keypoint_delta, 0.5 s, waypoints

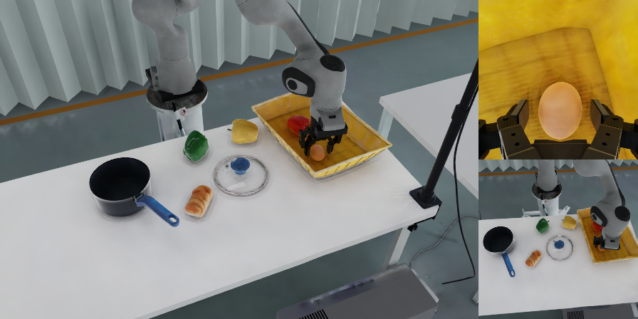R 250 1007 1086, 0 100 1, -98 0 -19, 63. Camera 1050, 0 69 72, 100 0 0

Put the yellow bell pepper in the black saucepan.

R461426518515499526484499477
